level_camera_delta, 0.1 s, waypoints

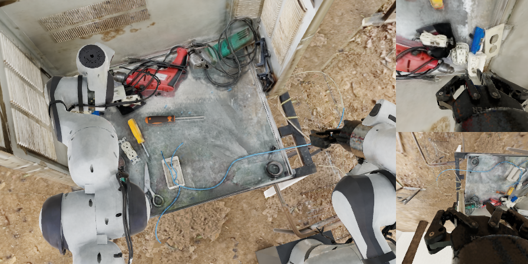R 340 861 268, -13 89 43, -95 0 -30, 88. L -370 1145 531, -27 94 21, -91 -18 -37, 31. Camera 1255, 0 96 29, 100 0 0

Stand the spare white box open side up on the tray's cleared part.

L485521517500500500501
